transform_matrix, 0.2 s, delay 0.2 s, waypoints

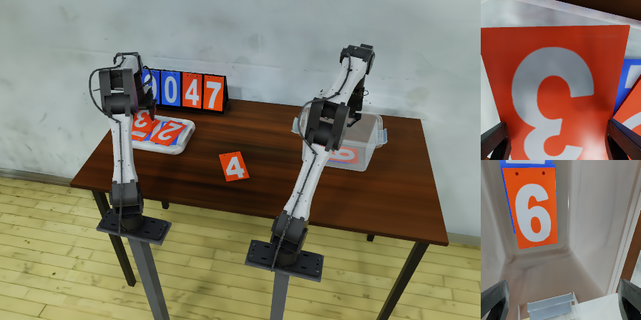R 482 -346 188, 26 -6 -96, 96 4 26, 86. L 435 399 68, 5 0 -100, 24 -97 1, 75. Camera -619 -273 943, 71 19 -68, 26 -97 0
right matrix: -0.019 0.965 0.262 0.482 0.998 0.036 -0.058 -0.346 -0.065 0.260 -0.963 0.188; gripper: 0.086
left matrix: 0.970 0.237 0.053 0.435 0.237 -0.971 0.003 0.399 0.052 0.009 -0.999 0.068; gripper: 0.075

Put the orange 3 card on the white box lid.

right matrix: -0.020 0.964 0.267 0.482 0.998 0.037 -0.058 -0.346 -0.066 0.265 -0.962 0.189
left matrix: 0.975 0.223 -0.006 0.426 0.223 -0.975 -0.007 0.401 -0.007 0.006 -1.000 0.040; gripper: 0.071
